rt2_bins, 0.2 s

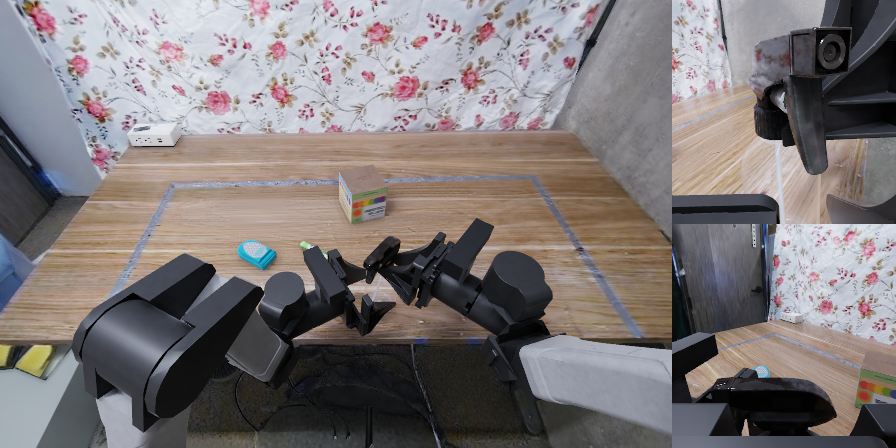R 354 -55 149, 66 75 -1, 75 -66 -1, 28. L 356 -44 74, 46 -89 1, -89 -46 -2, 74. Camera 7 30 615, 69 0 -72, -1 -100 -2

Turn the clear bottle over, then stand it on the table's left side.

0 128 128 128 128 128 128 255 128 127 128 128 128 127 1
